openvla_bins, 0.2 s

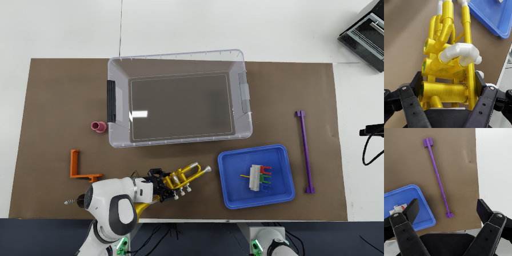R 603 26 596, -1 13 99, 98 20 -1, 89. L -80 237 786, 66 10 75, 51 68 -53, 77. Camera 891, 1 -13 -99

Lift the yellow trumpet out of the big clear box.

128 128 128 128 128 128 255 128 130 132 128 128 128 103
